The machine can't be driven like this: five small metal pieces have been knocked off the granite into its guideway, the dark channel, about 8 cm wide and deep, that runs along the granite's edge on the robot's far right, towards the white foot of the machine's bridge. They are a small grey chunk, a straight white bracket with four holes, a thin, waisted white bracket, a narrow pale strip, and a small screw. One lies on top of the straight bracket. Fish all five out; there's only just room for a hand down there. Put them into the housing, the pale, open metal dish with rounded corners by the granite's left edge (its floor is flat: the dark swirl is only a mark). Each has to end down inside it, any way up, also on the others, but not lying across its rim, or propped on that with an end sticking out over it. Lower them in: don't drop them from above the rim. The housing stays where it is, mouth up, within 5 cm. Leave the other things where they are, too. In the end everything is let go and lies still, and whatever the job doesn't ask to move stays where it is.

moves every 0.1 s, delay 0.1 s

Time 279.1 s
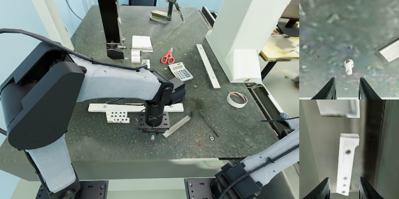C550 R646654313502600498600498501032 L507633317499600498600501502028

hold
R498506500 L500504500
R497510499 L501509500
R498510499 L501510499
R500511500 L499513498
R502509501 L497516497
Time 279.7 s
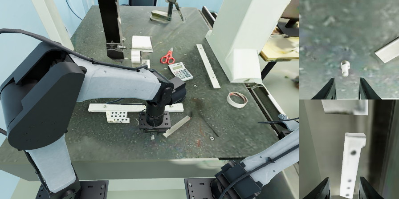C550 R645656313501600497600499501032 L508633318501600500600499502028

R503509502 L495518497
R502509502 L495519497
R502510502 L495519497
R503508502 L495517496
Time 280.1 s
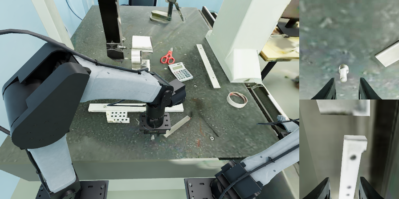C550 R645658313501600498600499501032 L508635318501600500600499502028

R503507502 L496515497
R502505502 L495512497
R501503502 L495511496
R501502502 L494510496
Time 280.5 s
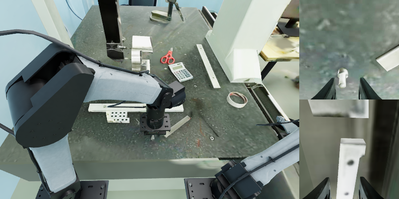C550 R646660313501600498600499501032 L508637318501600500600499502028

R501501502 L494510495
R501501502 L494510495
R501500502 L494509496
R501500502 L497505498
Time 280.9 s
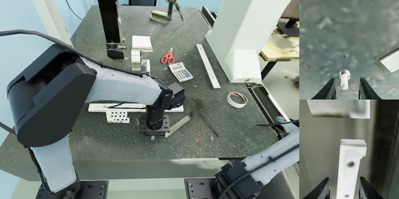C550 R646660313501600498600499501032 L507639317500600499600500502028

R501499502
R501499502
R501499502
R501499501
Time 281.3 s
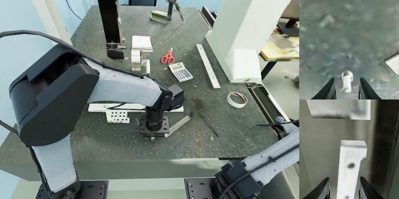C550 R646661313501600498600499501032 L507640317499600498600501502028

hold
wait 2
R500499500500500500481 L500500500501500500479
R500499500500500500481 L500500501501500500479
R501499500500500500490 L500500500500500500490
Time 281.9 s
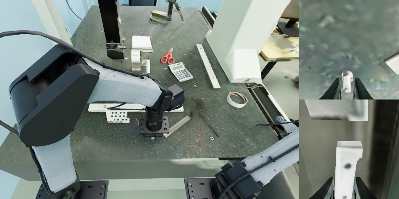C550 R646660313501600498600499501021 L507640317499600499600501502012

R500500500500500500495
R500500500500500500495
R500500500500500500495
R499489501500500500482 L499491500
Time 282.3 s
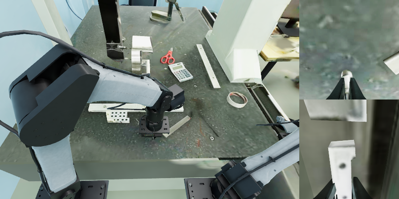C550 R646660313501600498600499501018 L507640317499600499600501502007

R499478503 L499482500
R499459504 L494471502500500500493
R501443506 L490461506501500499493
R495424508 L478458511502494498494
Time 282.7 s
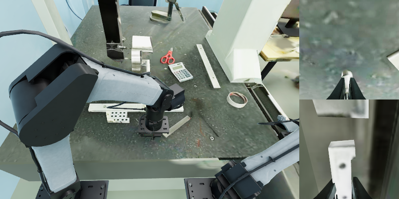C550 R646657313499600497600501501018 L506637316497600497600503502007

R487413509 L466460514502488498494
R461424507 L451468518501480499494
R439438503 L443476518500475500494
R419463498499501503490 L436484516499473500494
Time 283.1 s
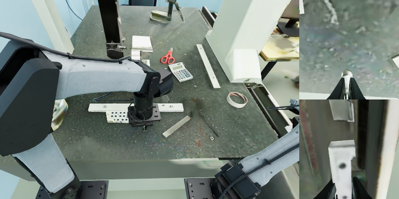C550 R643634317504600500600496501018 L496628322500600499599500516007

R412481495498502503490 L435488515499473500494
R414492494498503502490 L436488516500474500494
R418495496500503500490 L438488517501475500494
R421496497501504499490 L438488517501476500494
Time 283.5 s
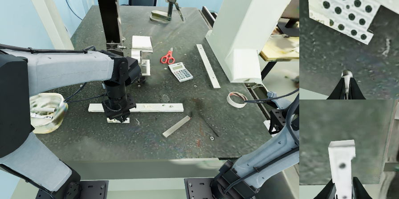C550 R615627317500600498600500505018 L475625329499600498589501546007

R423496497501505498490 L438489516501477500494
R423497497501506498490 L438488516501477500494
R423498496501507499490 L438487518501478500494
R423499494500508499490 L439485521502478500494
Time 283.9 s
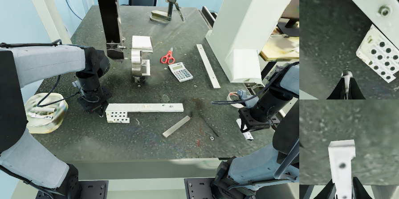C550 R588626318501600498600499508018 L454624334500600497570502571007

R424500493500509499490 L439487523502478500494
R424501493500510499490 L439490521501478500494
R426501493500511499490 L439490521500478500494
R427501494501513499490 L439490521500478500494
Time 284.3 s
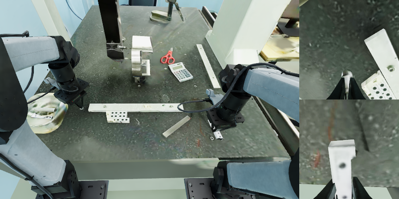C550 R561626318501600498599499513018 L434622342500600499548501588007

R428501495501513499490 L439490521501477500494
R427501498501514499490 L442493518500475500494
R425498504503513499490 L446496516500473500494
R426501507505513500490 L456501513500477499494
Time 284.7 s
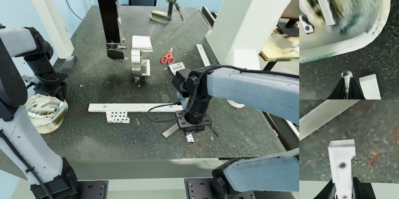C550 R536627315503600494599498513018 L414621350500600499524500597007

R428505507505512501490 L463505510500481499494
R441513507505511502490 L472511507499488499494
R452518507505509502490 L478517507500493500494
R469522507505508502490 L486518505501497500494
